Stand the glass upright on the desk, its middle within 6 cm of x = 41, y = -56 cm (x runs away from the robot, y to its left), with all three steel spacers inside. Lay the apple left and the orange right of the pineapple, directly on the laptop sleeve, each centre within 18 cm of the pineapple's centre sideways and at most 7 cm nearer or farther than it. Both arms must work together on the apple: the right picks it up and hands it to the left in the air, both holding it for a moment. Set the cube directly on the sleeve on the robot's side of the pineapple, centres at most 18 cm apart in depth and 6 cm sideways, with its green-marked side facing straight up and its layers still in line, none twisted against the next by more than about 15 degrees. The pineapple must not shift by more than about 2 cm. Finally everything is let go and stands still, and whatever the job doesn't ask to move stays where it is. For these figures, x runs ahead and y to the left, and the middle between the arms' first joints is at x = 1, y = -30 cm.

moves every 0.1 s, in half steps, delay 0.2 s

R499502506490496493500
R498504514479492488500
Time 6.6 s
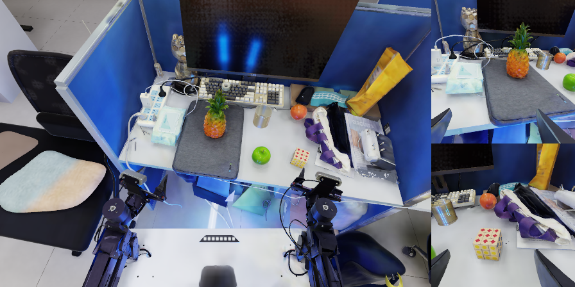C558 R594691340527513595595509471088 L450685337539507592592489462088

R495500524467484481500
R495496531461480474500
R492500536451476469500
R491508538443474465500
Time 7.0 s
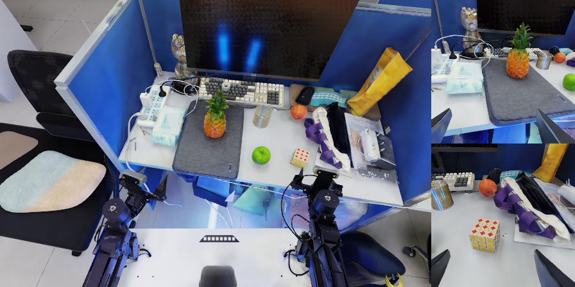C558 R595693343524528593597496476088 L450685337539507592592489462088

R494512537440470464500
R495514535439468465500
R493514534438466467500
R492516532437464469500
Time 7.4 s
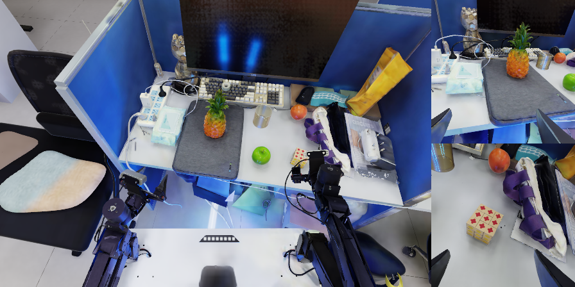C558 R594694350519557580595470498088 L450685337539507592592489462088

R496516529437462474500
R496516527438460476500
R496516527438458481500
R495516524437456484500
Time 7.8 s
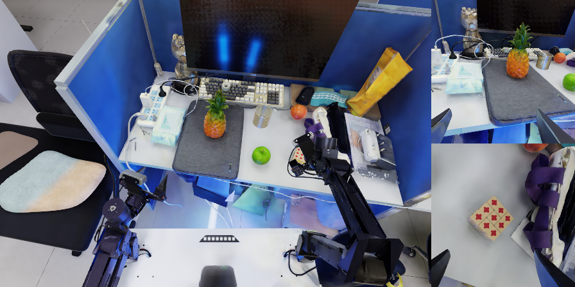C558 R593696359515582556585461534088 L450685337539507592592489462088

R495514520436454486500
R494514517435452488500
R496512514441456490500
R497510507444460492500
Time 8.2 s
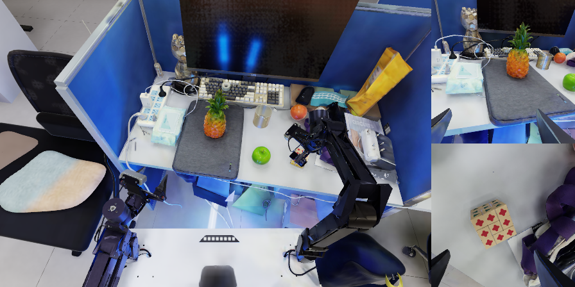C558 R593699367513596525567473569088 L450685337539507592592489462088

R497504501454468494500
R497502497460474495500
R498500490475484497500
R498498486487494499500
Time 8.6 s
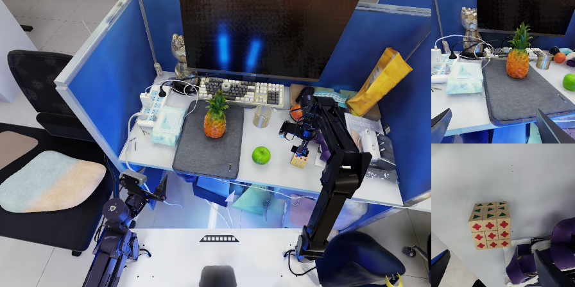C558 R592701373515599498548495587088 L450685337539507592592489462088

R500494487494498499500
R500496491
R501496489
R499498488
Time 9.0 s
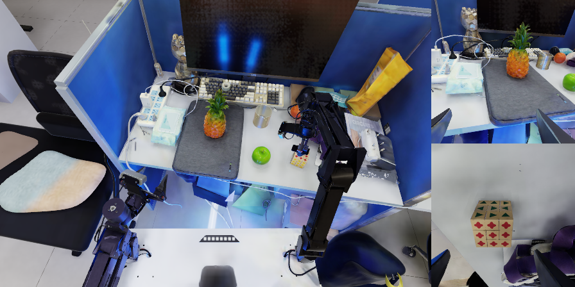C558 R592701373516598492544500590088 L450685337539507592592489462088

R499498493
R500498496
hold
hold
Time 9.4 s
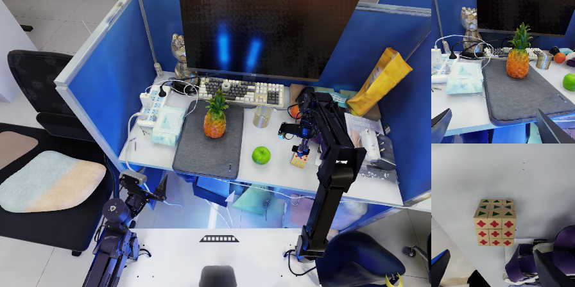C558 R592701372516598491544502590088 L450685337539507592592489462088

hold
R505514498
R508530497502502501500
R512548499
R514556504504504500500
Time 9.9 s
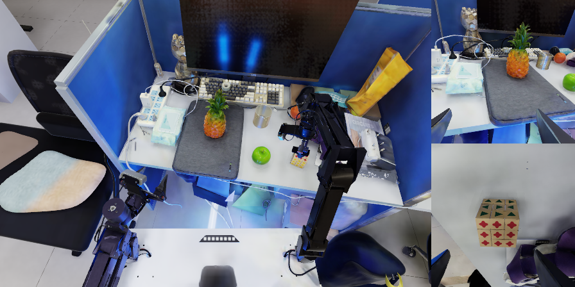C558 R592703370516598489544503590088 L450685337539507592592489462088

R511556505
R509554504
R509550504
R509548504
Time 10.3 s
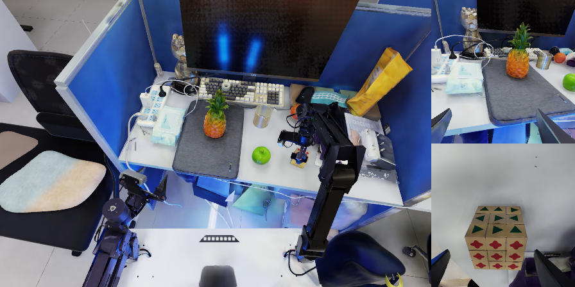C558 R594713369516598490545502589088 L450685337539507592592489462088

R506530505
R503514503
R501504503
R502504501
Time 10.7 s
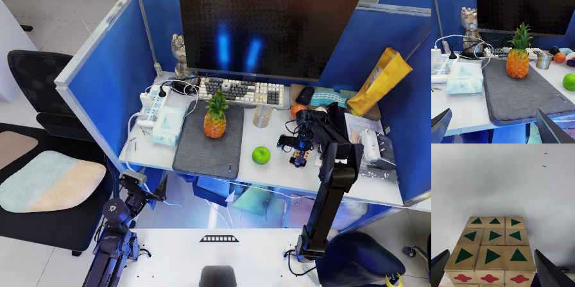C558 R595719369516598491545501589088 L450685337539507592592489462088

R502504501
R502504501
hold
hold
hold
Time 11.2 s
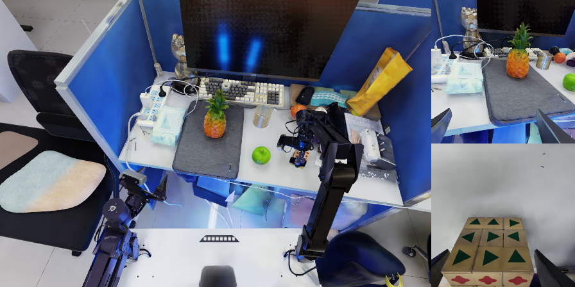C558 R595720370516598491545501589088 L450685337539507592592489462088

R500502500500500500460
R500500500500500500460
R500500500500500500460
R500500500500500500460
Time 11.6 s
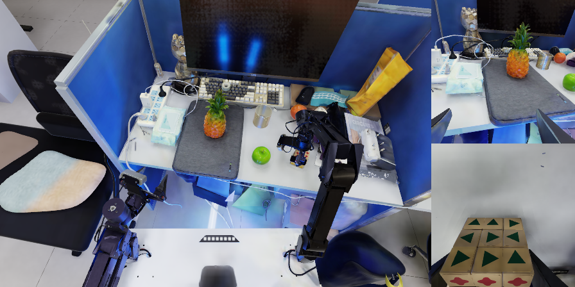C558 R595720370516598491545501589065 L450685337539507592592489462088

R500500500500500500460
R500500500500500500460
hold
hold
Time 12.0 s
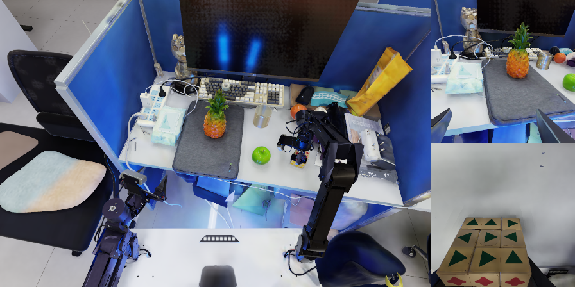C558 R595720370516598491545501589057 L450685337539507592592489462088

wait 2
R500478500504500502490
R500456500505502504490
R491436500510506507490
R481426502516508509490
R453428503524514515490
R430430503530520520490
R400432507540524529490
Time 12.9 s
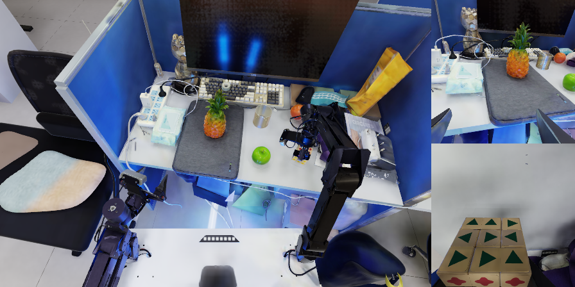C558 R594709370512599497549496587057 L450685337539507592592489462088

R389432513547528532490
R380432518550530534490
R376432520551532537490
R374444521554534540490
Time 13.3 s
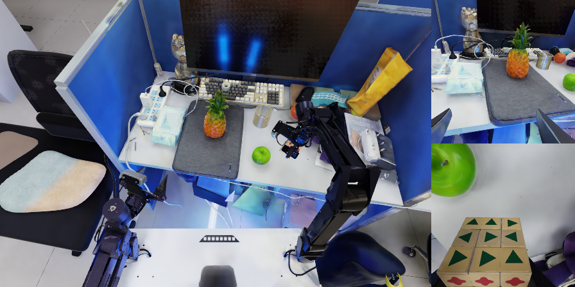C558 R576697369498598521561485577057 L450685337539507592592489462088

R373454523556534541490
R374470526557536539490
R375478529559538540490
R377492529561538541490
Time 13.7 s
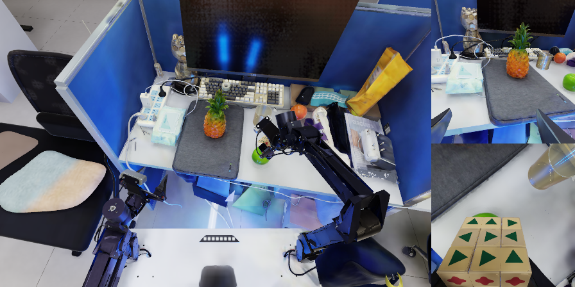C558 R552691370485585551578478559057 L450685337539507592592489462088

R378500530561538543490
R382510532560536543490
R386516529560536543490
R396512525556534541490
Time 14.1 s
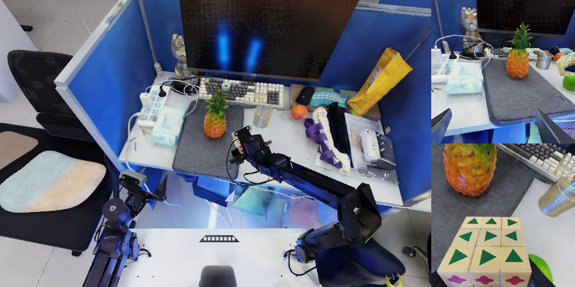C558 R528697372483561578591479536057 L450685337539507592592489462088

R408504519552530541490
R437500517541524534490
R456500515534520531490
R480506511526516525490
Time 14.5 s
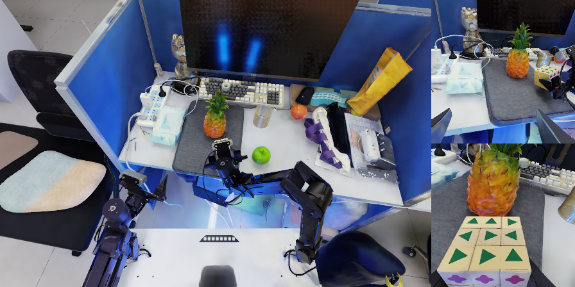C558 R509707374489534593598487516057 L450685337539507592592489462088

R491512505519512520490
R498510505513508515490
R498508504508504510490
R499502502506502507490
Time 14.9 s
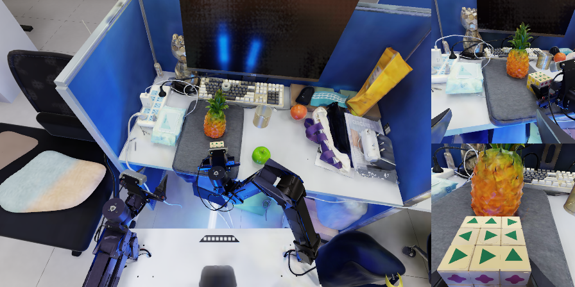C558 R505713375494521597600495508057 L450685337539507592592489462088

hold
hold
hold
hold
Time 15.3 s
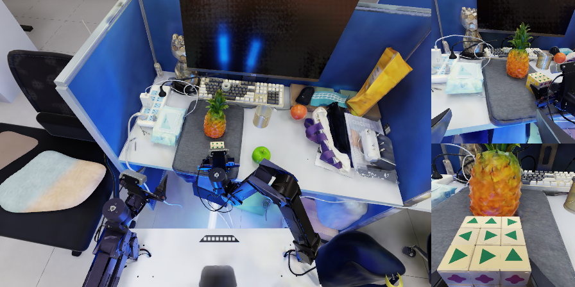C558 R505713376494518598600499506057 L450685337539507592592489462088

R498500499500500500531
R498500499500500500531
R498500499500500500525
R497494501502500501506
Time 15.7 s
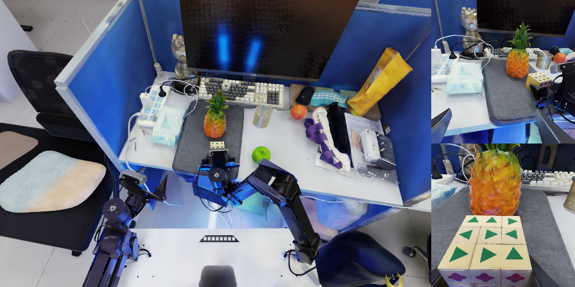C558 R505714376494518598600498506072 L450685337539507592592489462088

R499494502
R499496502
hold
R502484481
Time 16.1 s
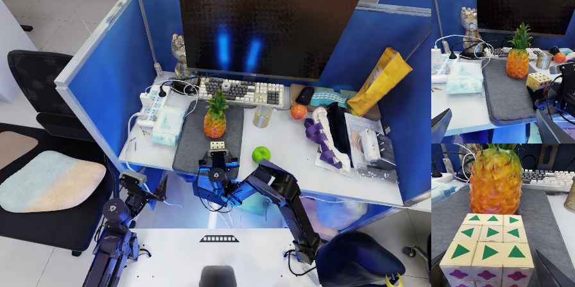C558 R505714376494518598600498506087 L450685337539507592592489462088

R502474461
R506462448
R512460446497500501500
R525464465495500498500
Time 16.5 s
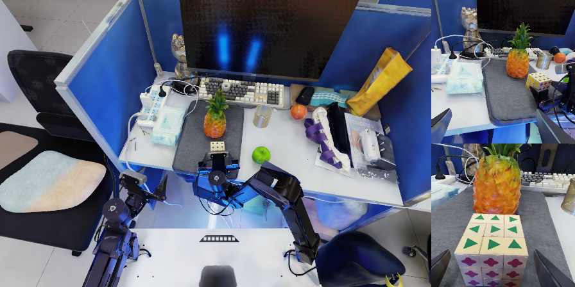C558 R505710371494518598600498507087 L450685337539507592592489462088

R535472485494500495500
R553478513490498489500
R563480531484494486500
R581476548480490482500
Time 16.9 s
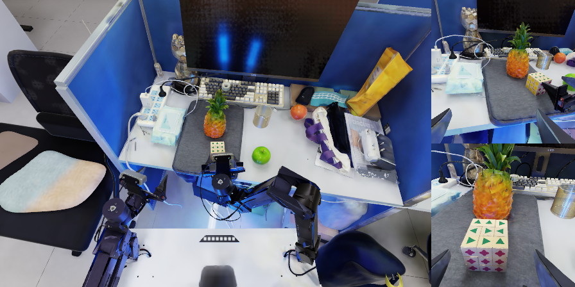C558 R510703365494520598600496507087 L450685337539507592592489462088

R593478556475488478500
R598478560472486474500
R600480561472484474500
R600482561472482474500
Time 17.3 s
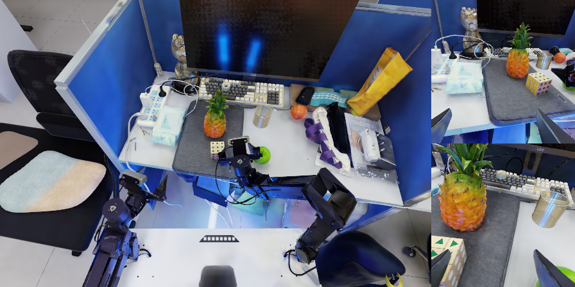C558 R527696376494532594599488511087 L450685337539507592592489462088

R602486560470484473500
R602494560470484473500
R603500558470484475500
R604512561470482475500
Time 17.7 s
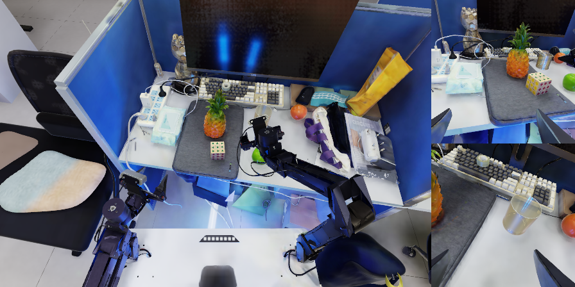C558 R548691389494548587595475520087 L450685337539507592592489462088

R603518558470482475500
R603524558471482476500
R601528557471484478500
R601532559471484478500
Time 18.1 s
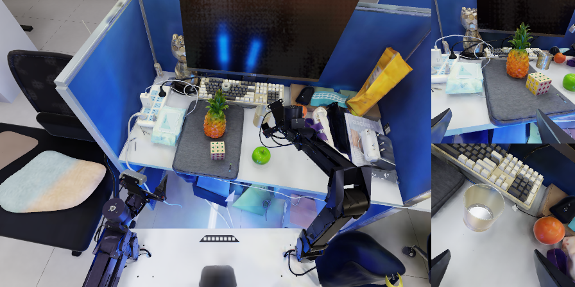C558 R571692403497563577588465532087 L450685337539507592592489462088

R601534557471484478500
R593534551473486481500
R586532544474486484500
R565524532479488488500
